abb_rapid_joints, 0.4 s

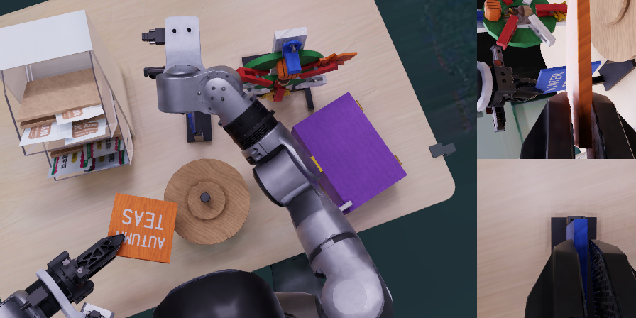R joints -79 -8 10 44 93 52 -86, 406 -57 139, 45 -13 -88, -29 -96 -1, 5. L joints 20 77 21 -19 23 -59 -10, 185 116 187, 35 -87 -34, -14 32 -94, 5. Camera 93 -26 968, 19 -7 -98, -34 -94 0
T_ROB_R: MoveAbsJ [-78.8,-8.1,9.8,43.7,93.4,51.9,-85.5], vmax, fine, tool0;
T_ROB_R: g_MoveTo 4.7;
T_ROB_L: MoveAbsJ [20.2,76.6,20.7,-18.8,22.7,-58.9,-9.5], vmax, fine, tool0;
T_ROB_L: g_MoveTo 5.0;

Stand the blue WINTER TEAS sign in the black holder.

T_ROB_R: MoveAbsJ [-79.5,-8.1,9.0,43.2,92.4,52.8,-85.9], vmax, fine, tool0;
T_ROB_R: g_MoveTo 0.0;
T_ROB_L: g_MoveTo 0.0;
